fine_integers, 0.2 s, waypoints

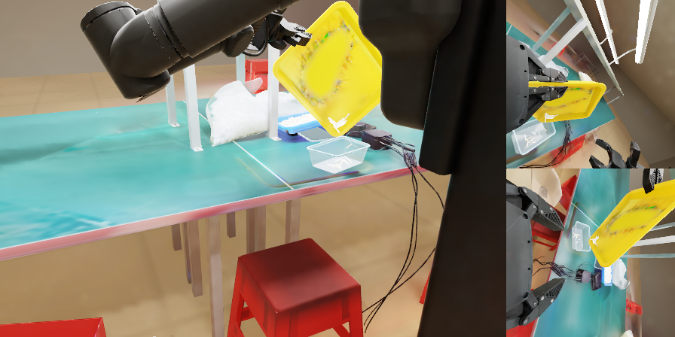R 263 -320 213, 77 25 -58, 29 -96 -4, 108. L 440 -21 384, 46 -88 -14, -76 -30 -58, 11. Camera -486 532 448, 85 -37 -38, -40 -92 0
26288,-31976,21274,-26311,-3640,-13432,10800,43960,-2105,38448,14221,-16358,18299,1075

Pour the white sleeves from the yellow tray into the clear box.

26288,-31976,21274,-26311,-3640,-13432,10800,43739,-1467,37555,13452,-16643,18460,0
